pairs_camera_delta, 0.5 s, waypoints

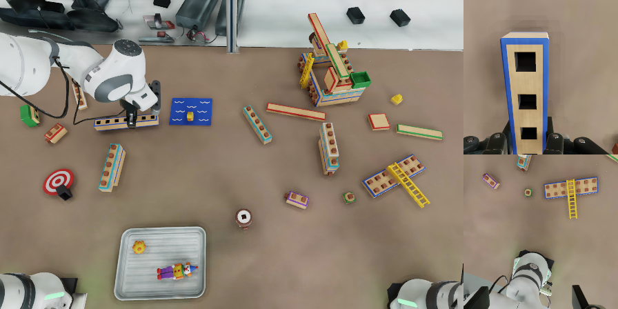R 534 -24 424, -6 55 83, 92 -29 26, 85. L -364 -119 1044, -27 47 84, 13 88 -45, 32. Camera 904, 1 -45 -89

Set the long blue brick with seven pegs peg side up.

R: position x=-91 y=-23 z=+89 rotation rx=-2.2 ry=-20.5 rz=+2.5 grip=-34 | L: position x=+28 y=-21 z=-55 rotation rx=+0.0 ry=+1.8 rz=-2.3 grip=-32
